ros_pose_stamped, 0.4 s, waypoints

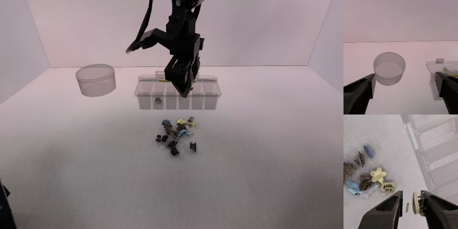R 346 -20 94, 20 -3 -98, 92 -34 20, 19. L 270 268 335, 90 -12 -42, -9 -99 10, 69. Camera -101 11 337, 81 1 -59, 1 -100 -1
right_pose: {position: {x: 0.3465, y: -0.0204, z: 0.0944}, orientation: {x: 0.816, y: 0.570, z: 0.073, w: 0.070}}
right_gripper: {position: 0.0188}
left_pose: {position: {x: 0.2700, y: 0.2681, z: 0.3355}, orientation: {x: 0.843, y: -0.012, z: 0.534, w: 0.064}}
left_gripper: {position: 0.0688}

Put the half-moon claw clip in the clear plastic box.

right_pose: {position: {x: 0.3965, y: -0.0184, z: 0.0903}, orientation: {x: 0.719, y: 0.679, z: 0.103, w: 0.109}}
right_gripper: {position: 0.0113}
left_pose: {position: {x: 0.2701, y: 0.2682, z: 0.3354}, orientation: {x: 0.843, y: -0.013, z: 0.534, w: 0.064}}
